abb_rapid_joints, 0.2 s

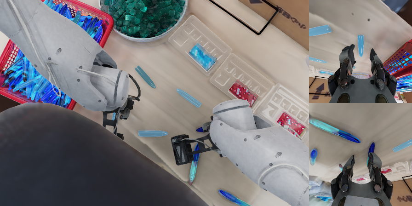R joints 5 -71 -41 -91 -58 -42 29, 349 -96 21, 0 0 -100, 65 76 0, 41. L joints -3 -57 44 -111 81 -40 -26, 259 166 22, 0 -1 -100, -46 89 -1, 42. Camera 193 -13 972, 14 10 -98, 60 -80 0
T_ROB_R: MoveAbsJ [5.1,-70.9,-40.8,-91.0,-57.5,-42.4,29.3], vmax, fine, tool0;
T_ROB_R: g_MoveTo 41.3;
T_ROB_L: MoveAbsJ [-3.2,-57.1,44.5,-110.6,81.1,-40.4,-25.7], vmax, fine, tool0;
T_ROB_L: g_MoveTo 41.5;

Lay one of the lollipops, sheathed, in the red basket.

T_ROB_R: MoveAbsJ [4.5,-71.3,-41.1,-90.0,-58.1,-42.1,29.0], vmax, fine, tool0;
T_ROB_R: g_MoveTo 41.8;
T_ROB_L: MoveAbsJ [-2.5,-57.5,44.8,-109.7,81.5,-40.0,-25.6], vmax, fine, tool0;
T_ROB_L: g_MoveTo 42.2;
